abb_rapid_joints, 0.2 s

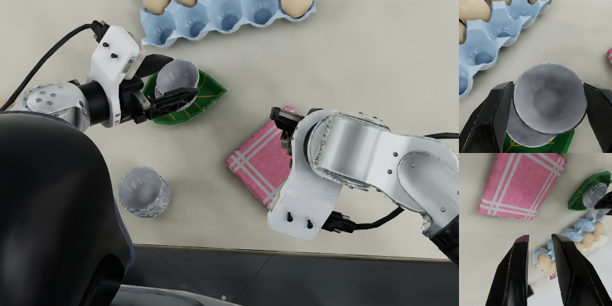R joints -35 -59 21 -34 -31 -24 71, 251 -83 107, 40 42 -81, 14 85 51, 19. L joints -37 44 -15 -6 -32 44 -26, 350 82 64, 58 -62 -52, -72 -69 2, 56. Camera -17 -195 727, 36 27 -89, 12 -96 -24
T_ROB_R: MoveAbsJ [-35.4,-59.1,20.6,-34.4,-31.1,-24.2,70.7], vmax, fine, tool0;
T_ROB_R: g_MoveTo 18.8;
T_ROB_L: MoveAbsJ [-37.4,43.7,-14.7,-5.9,-32.4,44.0,-26.1], vmax, fine, tool0;
T_ROB_L: g_MoveTo 55.8;

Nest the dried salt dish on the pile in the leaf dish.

T_ROB_R: MoveAbsJ [-35.3,-59.2,20.6,-34.4,-31.0,-24.1,70.7], vmax, fine, tool0;
T_ROB_R: g_MoveTo 19.6;
T_ROB_L: MoveAbsJ [-36.7,42.7,-14.3,-2.6,-31.0,41.1,-25.4], vmax, fine, tool0;
T_ROB_L: g_MoveTo 44.8;
